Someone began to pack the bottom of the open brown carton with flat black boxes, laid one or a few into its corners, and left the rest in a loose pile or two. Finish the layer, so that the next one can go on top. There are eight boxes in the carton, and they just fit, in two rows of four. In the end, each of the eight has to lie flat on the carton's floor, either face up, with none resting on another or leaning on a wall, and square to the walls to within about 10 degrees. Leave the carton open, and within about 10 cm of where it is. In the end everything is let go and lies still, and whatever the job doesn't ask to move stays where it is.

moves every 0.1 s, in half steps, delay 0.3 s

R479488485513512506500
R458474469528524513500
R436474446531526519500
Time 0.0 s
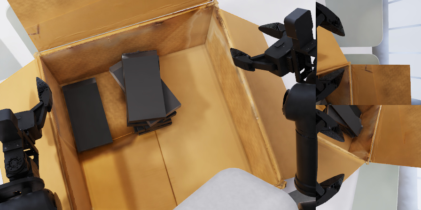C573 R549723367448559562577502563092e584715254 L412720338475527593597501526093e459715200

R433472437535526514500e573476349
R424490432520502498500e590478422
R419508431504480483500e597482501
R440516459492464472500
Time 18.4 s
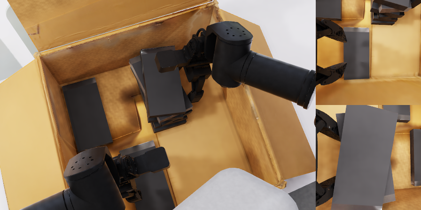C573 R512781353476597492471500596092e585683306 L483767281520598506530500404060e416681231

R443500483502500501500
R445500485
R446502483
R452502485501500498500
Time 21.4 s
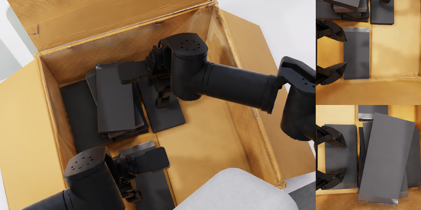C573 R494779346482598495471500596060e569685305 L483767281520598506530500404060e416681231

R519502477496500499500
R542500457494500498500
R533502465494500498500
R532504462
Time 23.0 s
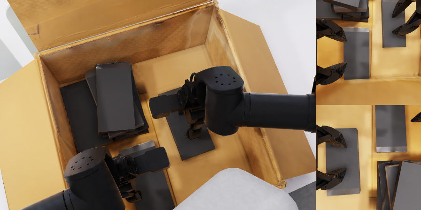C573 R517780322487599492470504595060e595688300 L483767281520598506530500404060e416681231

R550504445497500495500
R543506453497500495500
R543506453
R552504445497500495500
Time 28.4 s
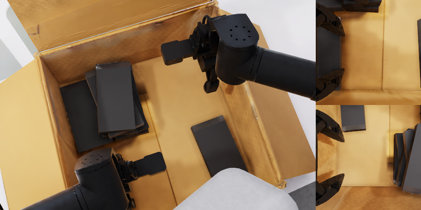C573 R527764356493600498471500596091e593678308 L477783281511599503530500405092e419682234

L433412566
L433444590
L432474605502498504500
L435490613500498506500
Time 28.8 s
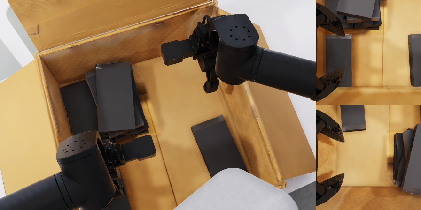C573 R527764356493600498471500596091e593678308 L469765289511599502529499404092e414672237

L441494615
L447502612500498506500
L452506609500498506500
L469508589
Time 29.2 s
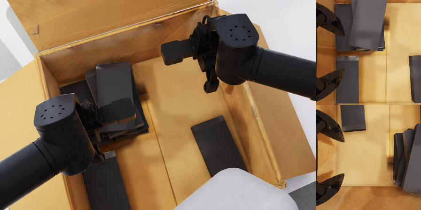C573 R527764356493600498471500596091e593678308 L457760309510599503529500404092e415663244

L473508572499498504500
L486506538
L495502512
hold
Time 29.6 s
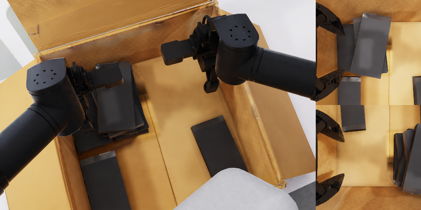C573 R527764356493600498471500596091e593678308 L449761329508600503529500404092e424661254

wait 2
L498536499
L497572500501500498500
L504596495501500496500
L505598497500498494500
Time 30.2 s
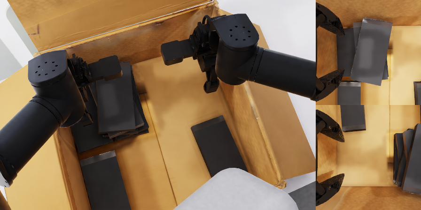C573 R527764356493600498471500596091e593678308 L448762333506600503529501404092e428663257

L526564504501498490500
L543530511505498485500
L557508520506500484500
L557506517505500485500
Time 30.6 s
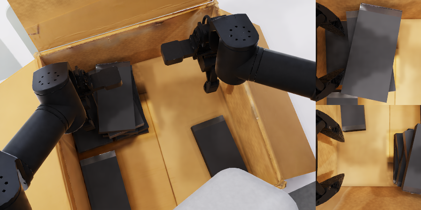C573 R527764356493600498471500596091e593678308 L448779333510599503529500404092e434671257

L565502519505500488500
L568500519503500490500
L574500518505500491500
L571500518505500491500
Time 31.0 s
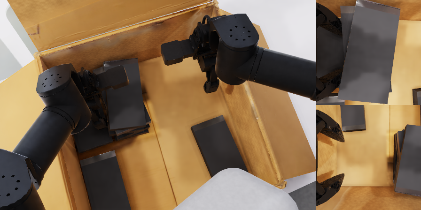C573 R527764356493600498471500596091e593678308 L458781336519598507530501404092e439675258

L569500514503500490500
L566498515503500490500
L562500513505500488500
L562500513505502488500e524520497
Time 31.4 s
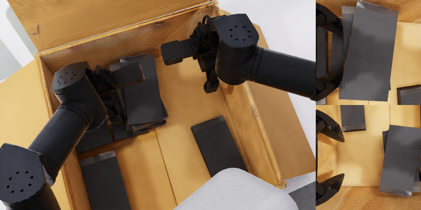C573 R527764356493600498471500596091e593678308 L471781340524597510530502405092e444676259

L559500511505500488500
L565498510505498488500
L539498507504500493500
L517498501
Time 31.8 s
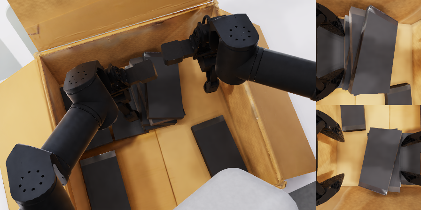C573 R527764356493600498471500596091e593678308 L482781343530594513529504404092e449679260

L484488494497500500487
L465476491495500503487
L445476490494498510478
L437484488494498513485
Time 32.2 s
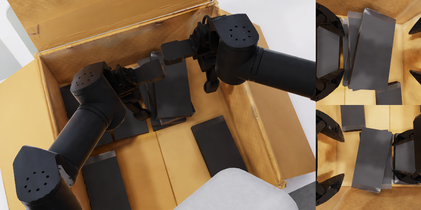C573 R527764356493600498471500596091e593678308 L488781344535593514529504404091e451680260

L441492486494500513483
L441496489493500515489
L468498494497500510494
L489498501
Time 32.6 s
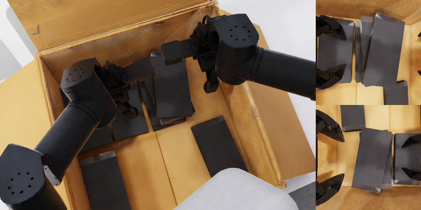C573 R527764356493600498471500596091e593678308 L478777341528595510530501405068e445677260

hold
hold
hold
L500508500
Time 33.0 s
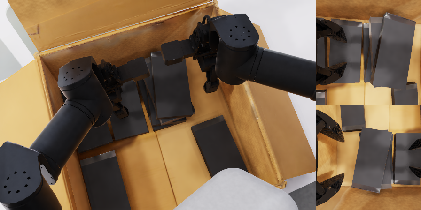C573 R527764356493600498471500596091e593678308 L473777340523597507530500405060e444676260

L500520500
L503526497
L505524494
L503516497
L504512498
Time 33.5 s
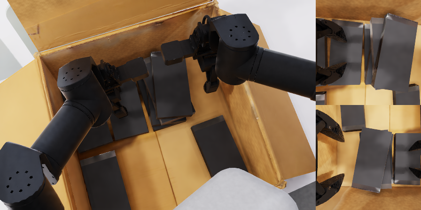C573 R527764356493600498471500596091e593678308 L472779340522597508530501405060e445676260

L512508468496502499500
L519504437493502496500
L518506445493502496500
L520508443494500498500
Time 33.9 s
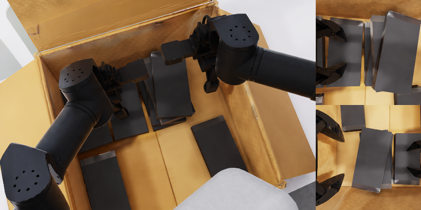C573 R527764356493600498471500596091e593678308 L472780340522597508530501405061e446677260

L523508430
L523510433494502498500
L524508431494502498500
L525508424493500499500
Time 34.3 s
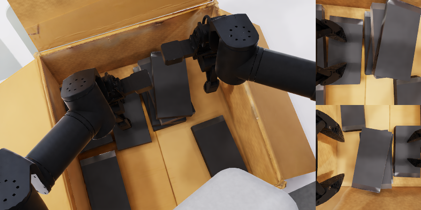C573 R527764356493600498471500596091e593678308 L475780330523597506530499405061e438678255

L524510431493500499500
L524508431494502498500e482520469
L526508420493500496500e479524463
L524508429493500496500
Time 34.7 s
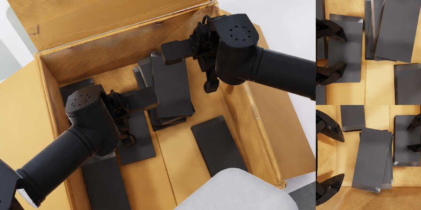C573 R527764356493600498471500596091e593678308 L478780319523597504530497405061e431679250

L525506427493500499500
L526504420493500499500
L525506427493502496500
L523506430493502496500
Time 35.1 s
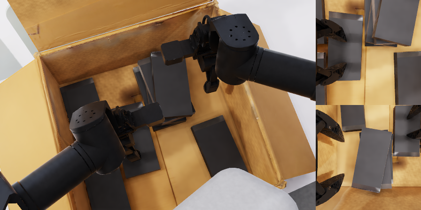C573 R527764356493600498471500596091e593678308 L482780308523597503530496405061e428682245

L524504423493500499500
L524504429493500499500
L525504427493500499500
L525502421493500499500
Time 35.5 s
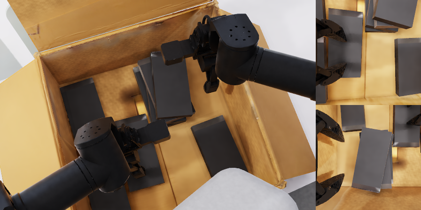C573 R527764356493600498471500596092e593678308 L486780296523597501529494405061e425684240

L522504437493500496500
L517504449494500498500
L514504449
L506486463
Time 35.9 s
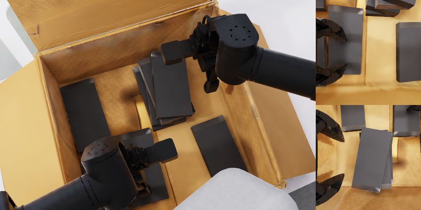C573 R527764356493600498471500596092e593678308 L490780284523597498529491405061e424687235

L496468483498500499500
L471450515507500504500
L457442532513500506500
L453446534513500506500
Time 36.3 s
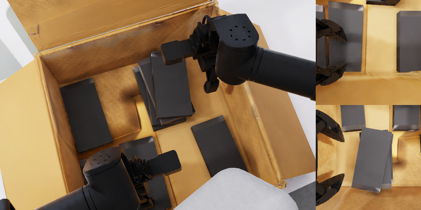C573 R527764356493600498471500596092e593678308 L491778276523597496529489405061e423688232

L457452529513500506500
L476472516509500502500
L493494505
L499506502
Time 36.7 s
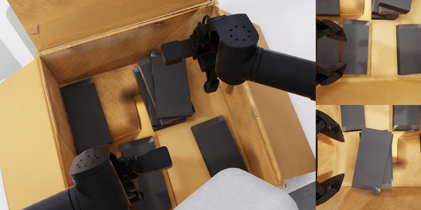C573 R527764356493600498471500596092e593678308 L483768281519598503530497404061e418682232

L502506501
L500500500
L500500500
hold
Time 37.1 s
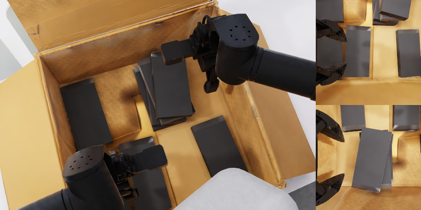C573 R527764356493600498471500596092e593678308 L481766283519598506530500404061e415680231

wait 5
R500532503 L488466511500498500510
R500564506499500502500 L475432520501498498510
R503582500497500503500 L459396542504496498522
R501582498 L450382544504494498517
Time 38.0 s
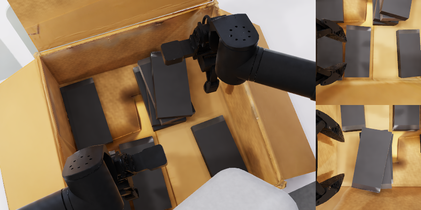C573 R527764356493600499471499596092e593679307 L480765282519598505530500405062e415679231

R481554492496502507500 L439376550507492495518
R460526485494502513500 L430382548508490491511
R452506488494500516500 L420390550509488489506
R454504487495500515500 L416398546509486487500
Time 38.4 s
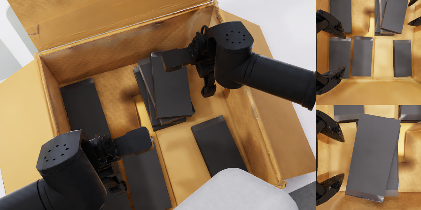C573 R526779357491600498470499596092e589683305 L473746288521598506532499405083e409669231

R452502485495500512500 L425418539508486488500
R445502482495500509500 L437434531506488492500
R439502482498500506500 L469466515504494495500
R435500481 L489488507
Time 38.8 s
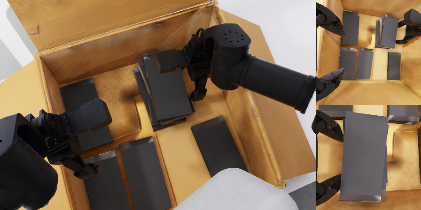C573 R517781355481598495471500596092e585686304 L458725296529595512539500408092e401657223

R436498482499500504500 Le499490502
R436498482e457514489 Le499490502
R439500485e454512490
R436502480499500504500
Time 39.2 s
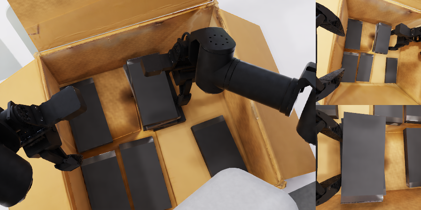C573 R504781351478597493471500596092e578688303 L452719299531594515543500410092e399653219

R448502484500500500500
R455500488
R454498490503500497500
R457500489
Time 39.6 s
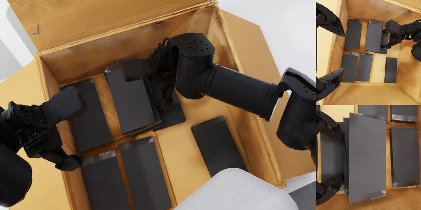C573 R492781347476597492471500596092e568689302 L452719299531594515543500409092e399653219

R474500494
R493500499
R520490507500500497488
R536478510501500498488
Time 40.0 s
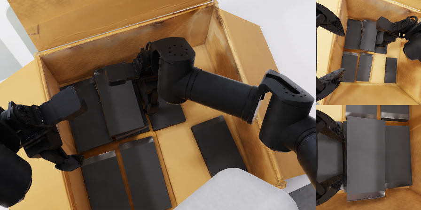C573 R483781344478597493471500596092e560688301 L452718299531594515543500410092e399652219

R550476516502500501479
R555484510499500502484
R556492508499502502481
R552496507500500503487
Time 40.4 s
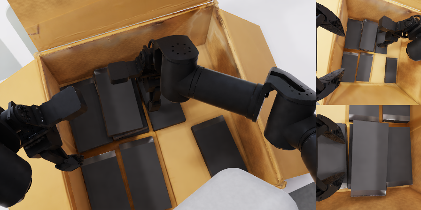C573 R487778346478597494470500596081e564688302 L452719299531594515543500410092e399652219

R531500503499500502492
R511502499
R498500496
R498500496
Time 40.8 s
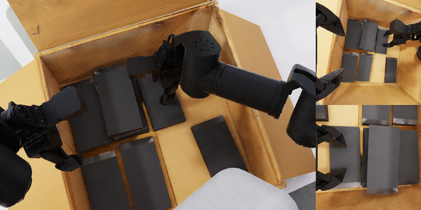C573 R498776348478597494471499596061e574688303 L452719299531594515543500410092e399652219

hold
hold
hold
hold
R500508500
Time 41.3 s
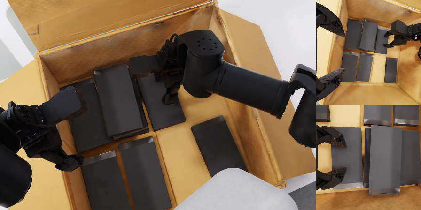C573 R498776348477597493471500596060e575688303 L452719299531594515543500410092e399652219

R499520502
R500524503
R502520501
R502512501
R502506501
R511504472497500500500
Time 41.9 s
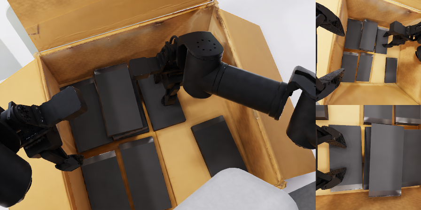C573 R498779348477597493471500596060e574689302 L452719299531594515543500410092e399652219

R520502443493500502500
R519508450493500502500
R520510449494500500500
R523506436
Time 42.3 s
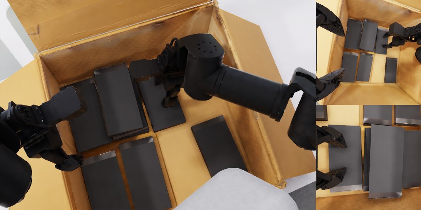C573 R499780345476597492471500596060e576690301 L452719299531594515543500410092e399652219

R522508437496500499500
R523508436494500498500
R527506431496500499500
R522508437
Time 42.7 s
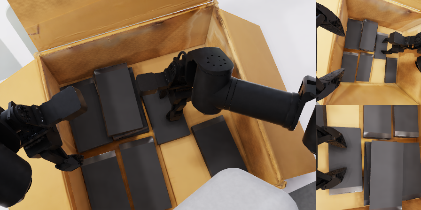C573 R502780335475596490471503596060e584693298 L452719299531594515543500410092e399652219

R522508437494500500500
R526506430493500499500
R525508437
R523508436e527518468
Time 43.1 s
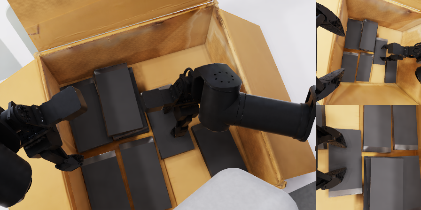C573 R505780323475596488471504595060e591695295 L452719299531594515543500410092e399652219

R527506428496500499500e531518463
R524508431493500499500
R525506437
R527504428496502499500
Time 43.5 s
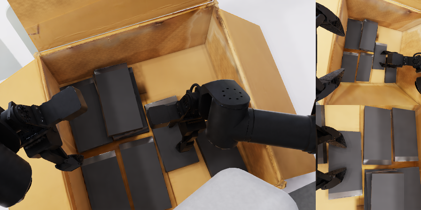C573 R509779311474596486471506595060e596697290 L452719299531594515543500410092e399652219

R525506434
R525506437496500499500
R527506431496500499500
R521506444
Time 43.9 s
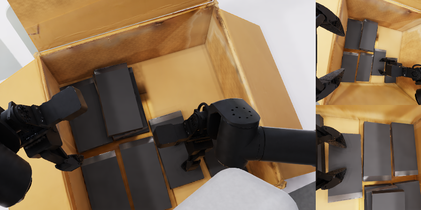C573 R513779299474595484471508595060e602699284 L452719299531594515543500410092e399652219

R519506453496500499500
R520506452
R509490477
R496474507502500501500
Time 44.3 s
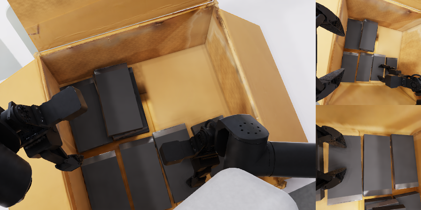C573 R516779288473595482471510595060e606700280 L452719299531594515543500410092e399652219

R479466543508500506500
R472470558511500509500
R472476558511500509500
R482486543509502505500e493502502
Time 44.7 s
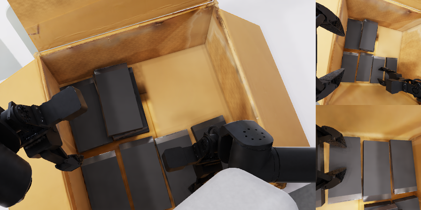C573 R516776285472594482471510595060e607700279 L452719299531594515543500410092e399652219

R486486535507502504500e493504499
R485490527505500504500
R486494525505500504500
R491496523
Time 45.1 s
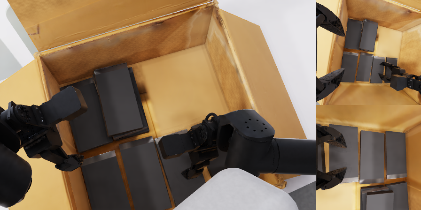C573 R511772295467594488471502596060e606699281 L452719299531594515543500410092e399652219

R492498519503502503500
R493496518
R494496513503500503500
R494498513
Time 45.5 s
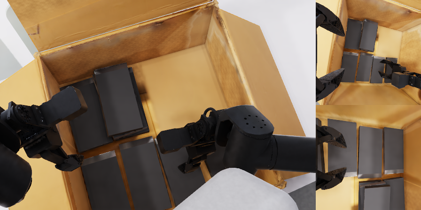C573 R509770299465593490470499596060e606699281 L452719299531594515543500410092e399652219

R494502513
R495504515503502500500
R495500509
R499504504
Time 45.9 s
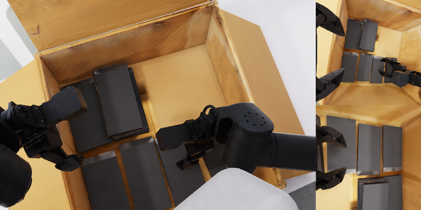C573 R508770301464593491470498596060e605699281 L452719299531594515543500410092e399652219

R499506504
R500508503
R500500500
R500500500
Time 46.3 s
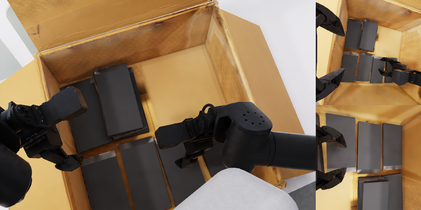C573 R507770302464593492471497596060e605699282 L452719299531594515543500410092e399652219

hold
hold
hold
hold
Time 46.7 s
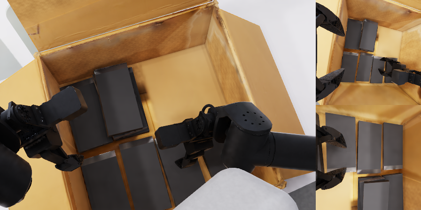C573 R507771302464593492471497596060e604700282 L452719299531594515543500410092e399652219

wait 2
R470490514497500503500
R440478530498502506500
R410466544497502510500
R396462551497504510500
R388470560497506510500
R386478560495506512500
R388494560495508509500
